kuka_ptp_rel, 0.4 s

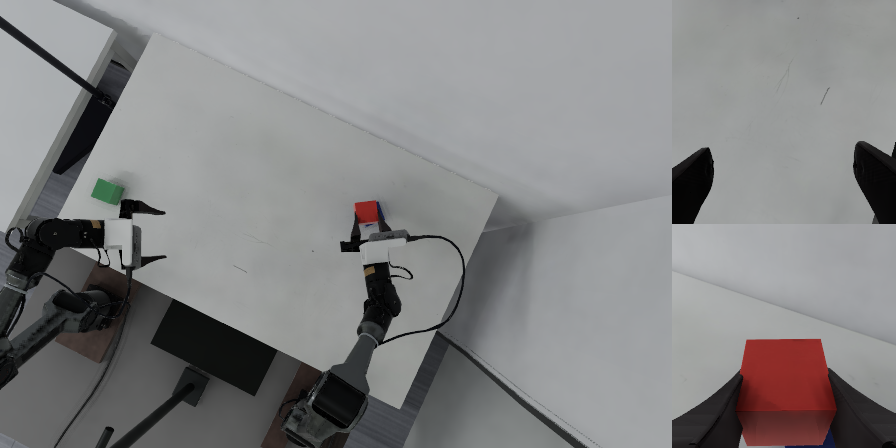R joints -6 113 -58 -62 -44 39, 489 -212 120, 76 53 -37, 55 -83 -5, 44. L joints 4 67 -48 -44 65 80, 243 179 207, 32 -58 -75, -88 -48 0, 88. Camera 368 -199 1325, 6 4 -100, 44 -90 -1

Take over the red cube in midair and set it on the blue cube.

R: PTP_REL {A1 0.20, A2 0.02, A3 0.02, A4 -0.06, A5 0.02, A6 -0.15}
R: GRIP(32.9)
L: GRIP(88.8)
